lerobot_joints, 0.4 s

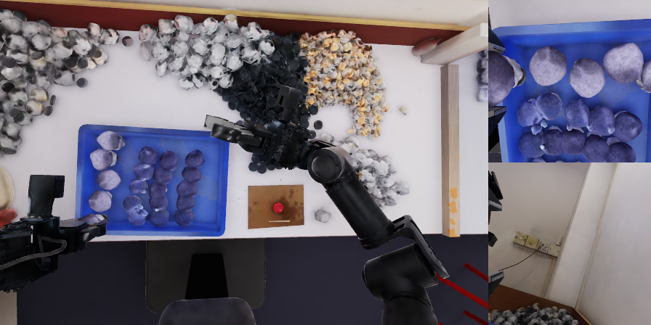R joints -14 -33 39 -85 -93 35 48, 384 -10 258, 19 93 30, 35 22 -91, 62. L joints -4 92 -49 -138 124 30 45, 159 271 153, -1 -15 -99, -5 -99 15, 56. Camera 322 -5 854, -2 -12 -99, 0 -99 12
{"right_j1.pos": -14.0, "right_j2.pos": -33.1, "right_j3.pos": 39.2, "right_j4.pos": -85.1, "right_j5.pos": -93.2, "right_j6.pos": 34.7, "right_j7.pos": 48.2, "right_grip.pos": 58, "left_j1.pos": -3.6, "left_j2.pos": 92.5, "left_j3.pos": -49.1, "left_j4.pos": -137.9, "left_j5.pos": 123.6, "left_j6.pos": 29.8, "left_j7.pos": 44.7, "left_grip.pos": 52}

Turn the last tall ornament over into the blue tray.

{"right_j1.pos": -14.0, "right_j2.pos": -33.1, "right_j3.pos": 39.2, "right_j4.pos": -85.1, "right_j5.pos": -93.2, "right_j6.pos": 34.7, "right_j7.pos": 48.2, "right_grip.pos": 58, "left_j1.pos": -2.3, "left_j2.pos": 78.3, "left_j3.pos": -51.6, "left_j4.pos": -134.8, "left_j5.pos": 120.0, "left_j6.pos": 29.5, "left_j7.pos": 62.8, "left_grip.pos": 42}
